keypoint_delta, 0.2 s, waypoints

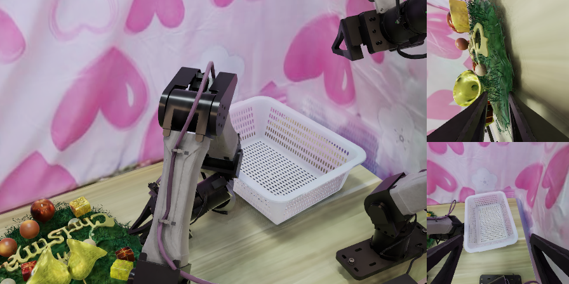R 252 365 852, -35 61 71, 90 0 44, 90. L -145 723 757, -86 44 -26, 42 90 13, 27. Camera 752, 0 56 83, 100 0 0

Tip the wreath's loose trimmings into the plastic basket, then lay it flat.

R500498499500498501499498502 L499511500498493497502501500
